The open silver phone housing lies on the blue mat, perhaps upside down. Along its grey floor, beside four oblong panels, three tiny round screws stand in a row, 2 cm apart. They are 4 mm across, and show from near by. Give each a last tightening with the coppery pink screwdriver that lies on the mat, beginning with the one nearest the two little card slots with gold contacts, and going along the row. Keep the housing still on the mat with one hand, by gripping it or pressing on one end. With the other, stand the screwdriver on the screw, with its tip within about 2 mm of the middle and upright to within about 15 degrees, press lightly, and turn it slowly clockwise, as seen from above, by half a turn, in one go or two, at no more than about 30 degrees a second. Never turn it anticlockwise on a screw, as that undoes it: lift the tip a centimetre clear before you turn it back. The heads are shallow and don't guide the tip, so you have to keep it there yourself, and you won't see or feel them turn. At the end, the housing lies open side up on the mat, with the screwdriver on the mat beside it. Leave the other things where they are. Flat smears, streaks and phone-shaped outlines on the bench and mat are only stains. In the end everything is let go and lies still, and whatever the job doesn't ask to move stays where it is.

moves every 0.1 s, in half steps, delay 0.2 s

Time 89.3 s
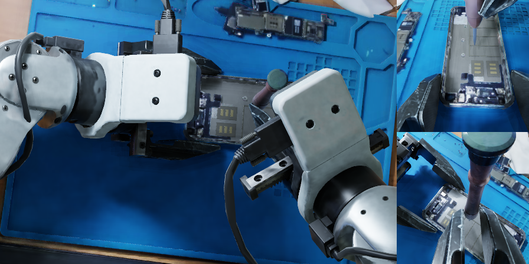C582 R530667264461568562585502552011e577619205 L524678263588547494494499400057e461644225

R506482521510456501490
R507484517508456501490
R507484517510456501490
R507484517510454501490
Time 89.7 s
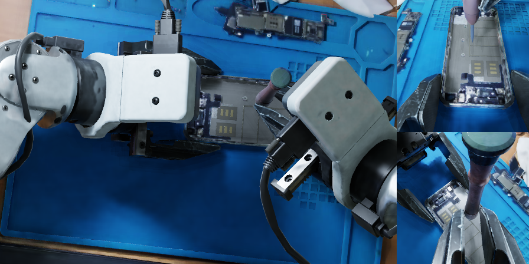C582 R530666265443567547565503576011e579615209 L524678263588547494494499400057e461644225

R509486516508454501490
R511488516509454499490
R509488516508456501490
R508488513508456501490
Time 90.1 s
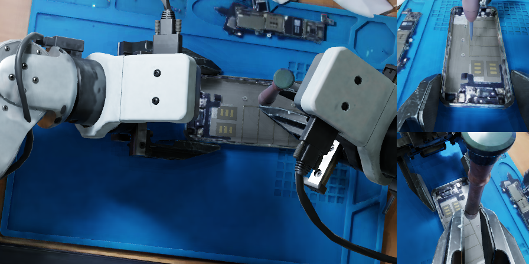C582 R531666265432566531545503589011e578614213 L524678263588547494494499400057e461644225

R510488514508456501490
R510488514508454501490
R512488515508454501490
R513488513509454499490
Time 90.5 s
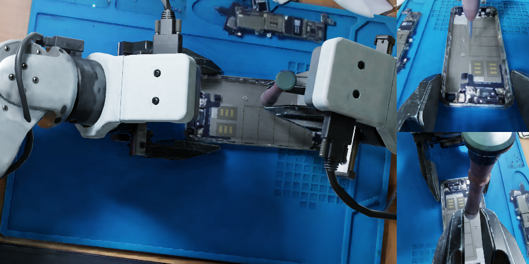C582 R531666265424565508514504599011e576617220 L524678263588547494494499400057e461644225

R514488513509456499490
R513488513508472501490
R510488514506488500490
R508486515506498500490
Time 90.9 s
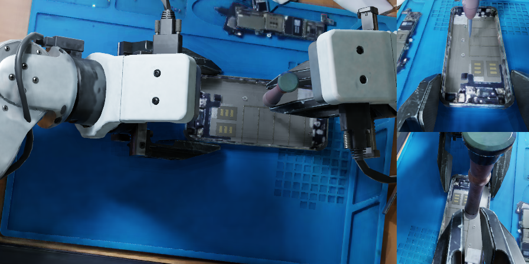C582 R532666265424565490491504599011e572619226 L524678263588547494494499400057e461644225

R502484518508500501490
R502484520510500501490
R502482520510500501490
R502484518508502501490
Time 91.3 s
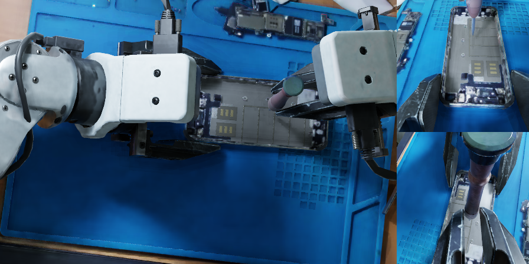C582 R533666264425565487487504599011e571619228 L524678263588547494494499400057e461644225

R502490513
R500494506
R499496504
hold
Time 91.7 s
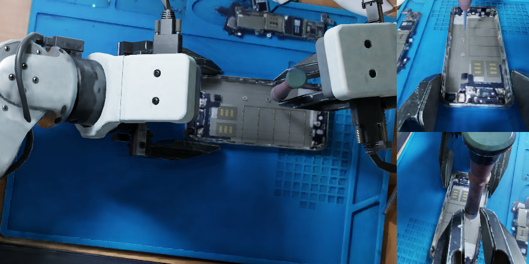C582 R533665266425565489487502599011e571619228 L524678263588547494494499400057e461644225

hold
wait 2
R499506502
R501512503
R502516501
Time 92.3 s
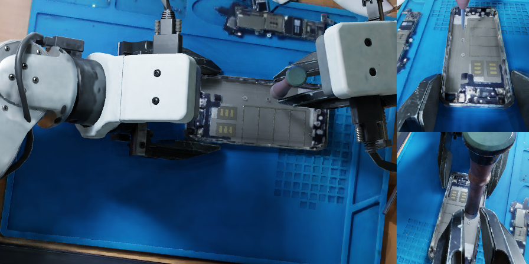C582 R533665266425565490487501599011e571619228 L524678263588547494494499400057e461644225

R501518496
R499518496
R497516495
R501516492
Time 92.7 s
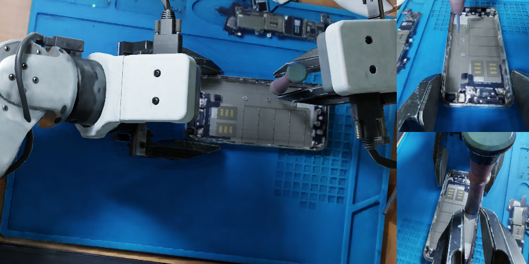C582 R533666267424565491489500599011e571620228 L524678263588547494494499400057e461644225

R504516489
R503512491
R501512490e501494504
R499510491e501494504
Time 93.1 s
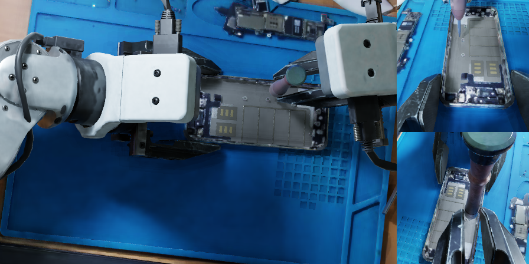C582 R533668267424565491488500599011e570620229 L524678263588547494494499400057e461644225

R499506491
R500504494
R500504494
R499504496
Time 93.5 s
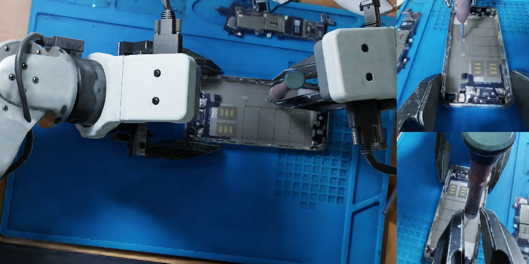C582 R533668266425565490488500599011e570620229 L524678263588547494494499400057e461644225

R499504496
R501504496
R501504498
R501504498
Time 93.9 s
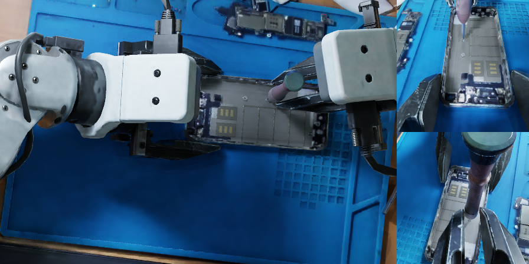C582 R533668266424565490487500599011e571620229 L524678263588547494494499400057e461644225

R501504498
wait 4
R503502499500510500490
R502502501500518500490
R502502501500526500490
R501502503498528499490
R501502503498530499490
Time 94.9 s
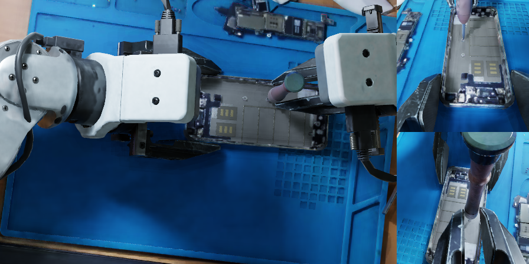C582 R533668266424564495493500600011e572619227 L524679263588547494494499400057e461644225

R503502503498530499490
R503500503498530499490
R504500501498530499490
R504502501498530499490
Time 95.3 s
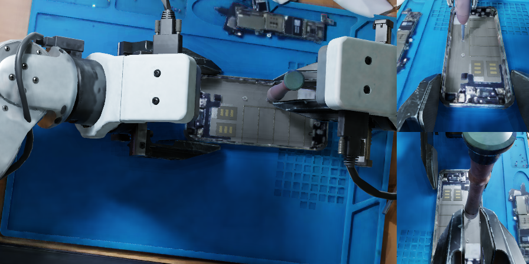C582 R533668266424564508510500600011e575618222 L524679263588547494494499400057e461644225

R504502501498528499490
R504502501499528497490
R504502501499530497490
R506502500499530497490
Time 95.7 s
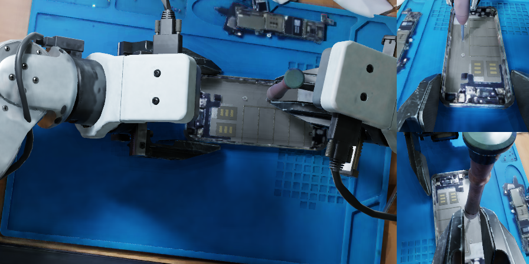C582 R533668266426564522528500596011e577616217 L524679263588547494494499400057e461644225

R506502500498530499490
R506502500498530499490
R506502500499530497490
R504502499499528497490
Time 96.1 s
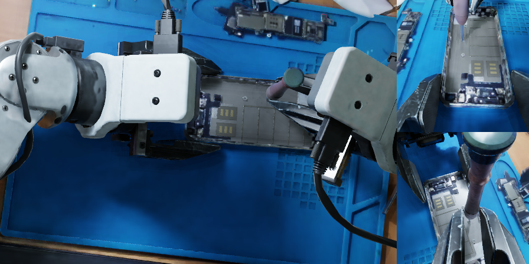C582 R533668266431564534544500590011e578614214 L524679263588547494494499400057e461644225

R506502500499528497490
R507502498497530497490
R507502498497530497490
R507502498497528497490e498508476
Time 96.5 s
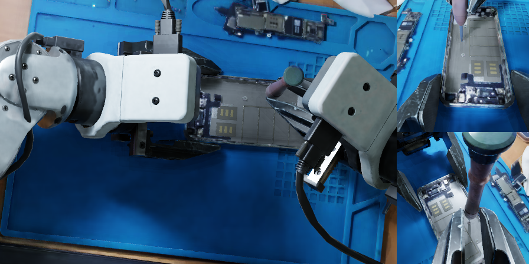C582 R533668267437563544557499582011e579614211 L524679263588547494494499400057e461644225

R505502497498528499490e496512475
R505500497498528499490
R505500497499528497490
R505502497499528497490
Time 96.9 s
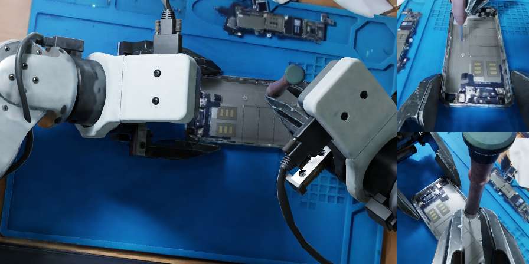C582 R533668267445564554571500571011e578615208 L524679263588547494494499400057e461644225

R503502499498528499490
R503502497498528499490
R504502495496528499490
R504502495496528499490
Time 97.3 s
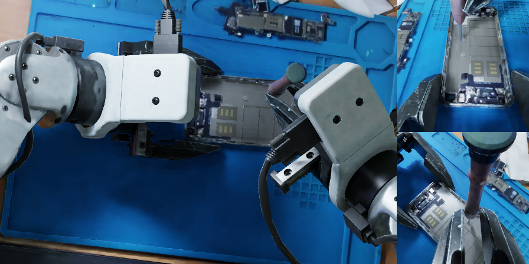C582 R533668267456564563581499558011e578617205 L524679263588547494494499400057e461644225

R502502494498528499490
R502502494498528499490
R503502492498528499490
R503502492496528499490
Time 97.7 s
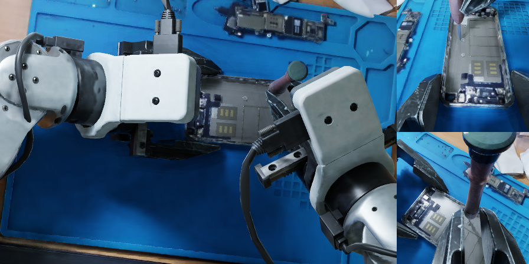C582 R534668267467564570590499543011e576620203 L524679263588547494494499400057e461644225

R501502492498528499490
R501502492498526499490
R501502492498526499490
R499502491498526499490e474530485
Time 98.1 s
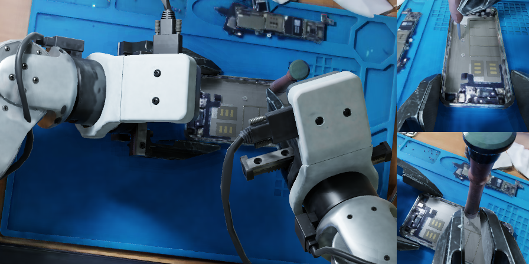C582 R534668267480564574596499526011e573624202 L524679263588547494494499400057e461644225

R499502491497526501490e469532485
R500500494498526499490
R501502492496524499490
R501502492496526499490
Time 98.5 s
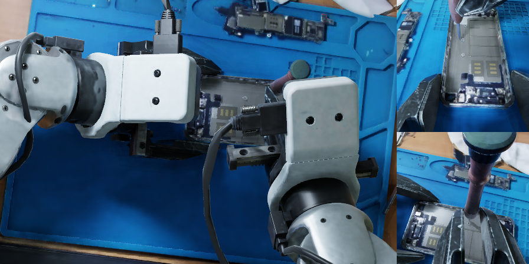C582 R534668267493564577600500509011e568630200 L524679263588547494494499400057e461644225

R501502492498526499490
R499502491498516499490
R498502493
R496502492
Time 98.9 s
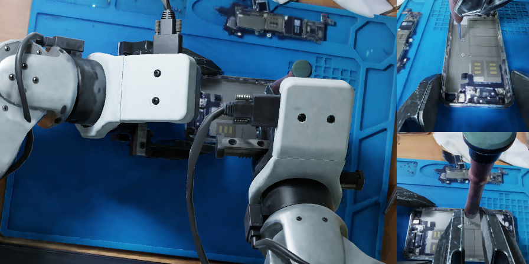C582 R534668267505564576600500493011e564634199 L524679263588547494494499400057e461644225

R496502494
R497502495
R498502493
R497502495
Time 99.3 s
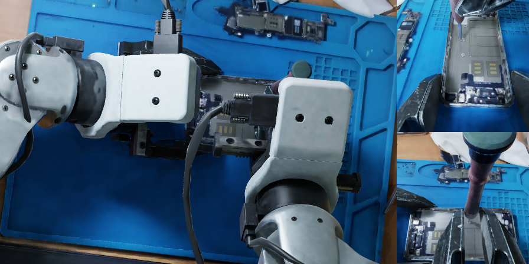C582 R534668267507564576600499492011e563634199 L524679263588547494494499400057e461644225

R497500495
R497500497
hold
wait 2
R501492503
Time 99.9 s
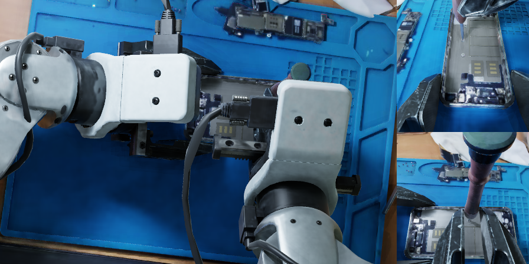C582 R534668267507565576600499492011e563634199 L524679263588547494494499400057e461644225

R503484505
R501474504
R504464508
R502466513506486502490
R502474513508470503490
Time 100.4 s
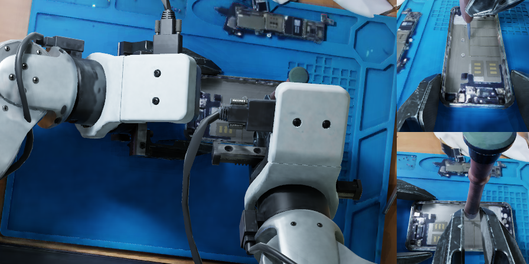C582 R534667265507567574600498493011e565633200 L524678263588547494494499400057e461644225

R499482515508462503490
R496482513506460506490
R496482518506460506490
R501484517507460504490
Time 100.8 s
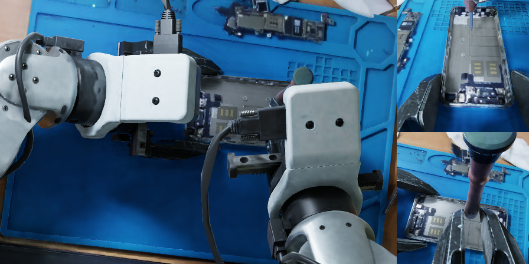C582 R534666265493568573599497512011e570628200 L524678263588547494494499400057e461644225

R500484519509460503490
R502482520509460503490
R504482520509460503490
R504482520510458501490
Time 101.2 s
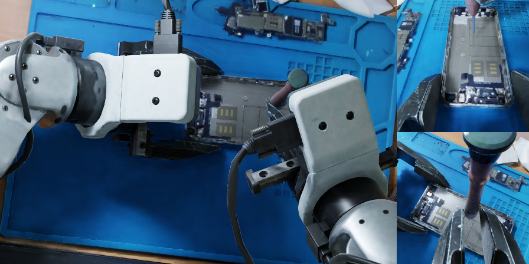C582 R533667264472569567593500538011e575621202 L524678263588547494494499400057e461644225

R502478524512458502490
R501478523512458502490
R499482521510458501490
R500484519510456501490
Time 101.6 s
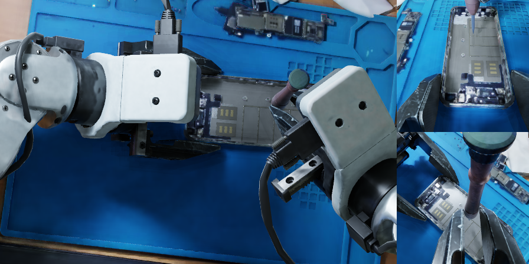C582 R534666265455568558580502560011e578615204 L524678263588547494494499400057e461644225

R502484518510456501490
R504484518510456501490
R504484518508456501490
R505484516508456501490
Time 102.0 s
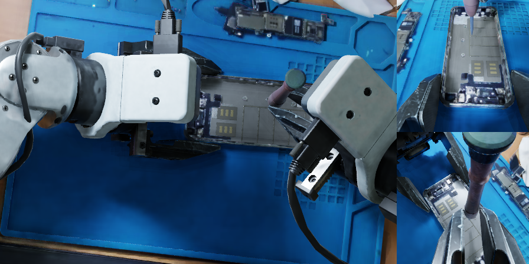C582 R533666265438567541558503581011e579614209 L524678263588547494494499400057e461644225

R503486516508456501490
R503486516510456501490
R503486516510456501490
R506486515508456501490
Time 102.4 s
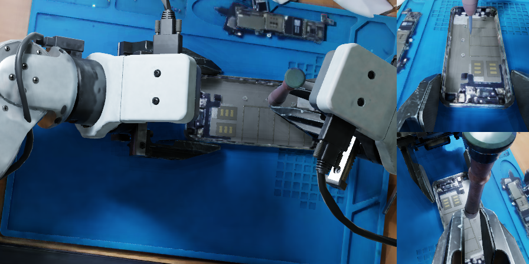C582 R533666265429566525537504593011e578615214 L524678263588547494494499400057e461644225

R506486515508456501490
R506486515508456501490
R506488513508456501490
R508488515508456501490
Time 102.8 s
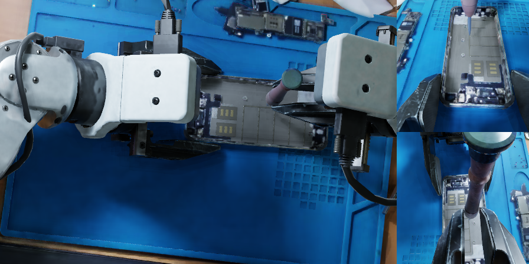C582 R532666265424565505510504599011e575618221 L524678263588547494494499400057e461644225

R508488515509472499490
R510488514509490499490
R506486513508498501490
R504482518510500501490
